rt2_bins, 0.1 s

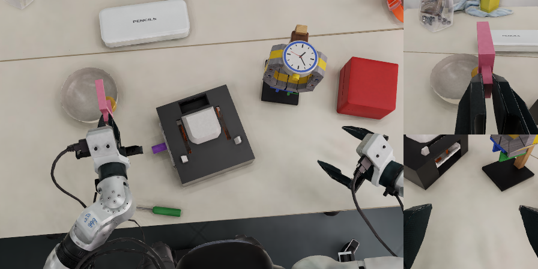R 239 -258 112, 63 63 -45, 70 -71 -1, 82. L 338 175 144, 96 8 -27, 8 -100 -1, 8. Camera 93 22 938, 24 -3 -97, -12 -99 0

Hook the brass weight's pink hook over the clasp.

0 128 128 128 128 128 128 0 124 109 129 128 129 114 255
